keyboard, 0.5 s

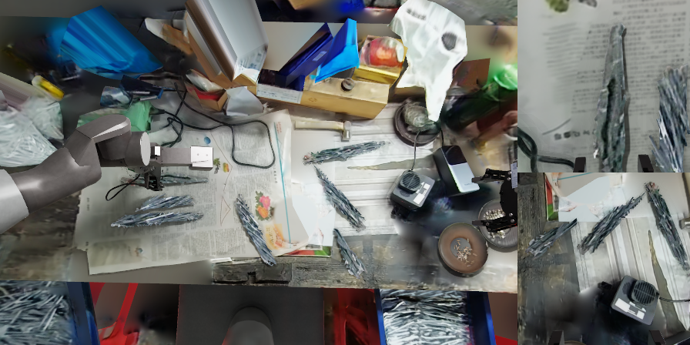R 396 673 93, -49 87 3, 13 4 99, 70. L -235 885 187, 0 100 0, 4 0 -100, 43. Camera 932, 0 98 21, 100 0 0

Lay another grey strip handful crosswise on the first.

L> a3 f10 w2 q1
